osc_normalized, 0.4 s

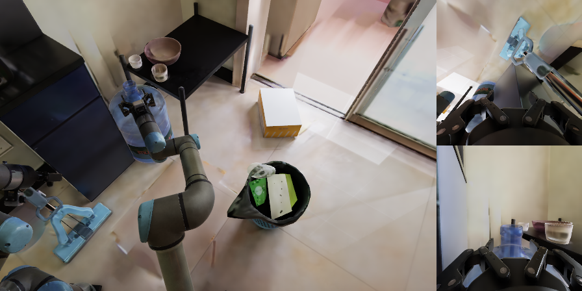R 795 153 437, 87 50 1, 50 -87 0, 87. L 377 369 422, 45 1 -89, -2 100 0, 88. Camera -17 -273 1278, 55 3 -83, 5 -100 0

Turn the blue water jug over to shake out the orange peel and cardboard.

[0.066, 0.038, -0.004, 0.000, 0.000, 0.000, -0.99, 0.000, 0.000, 0.000, 0.000, 0.000, 0.000, -1.00]
